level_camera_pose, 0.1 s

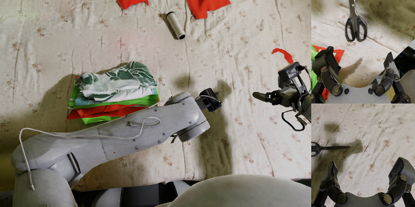R 523 691 303, -40 66 63, 84 0 54, 121. L 234 740 168, 28 94 17, 51 0 -86, 106. Camera 854, 17 94 29, 98 -18 0
R631673326460566563584500554121 L558685292528594517551500414106

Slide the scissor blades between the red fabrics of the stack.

R631673326460566563584500554120 L562691296527595518553500415106
